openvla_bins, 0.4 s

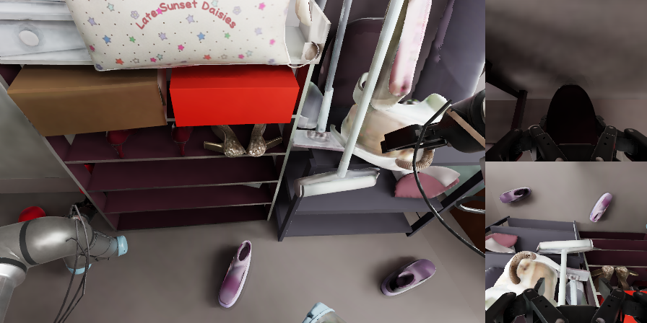R 305 -29 482, -11 17 98, -99 7 -12, 87. L -679 174 1195, -9 -42 90, -100 3 -9, 76. Camera 1134, 6 -63 -77

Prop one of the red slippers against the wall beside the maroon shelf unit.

128 128 128 128 128 128 253 128 130 130 128 128 128 255
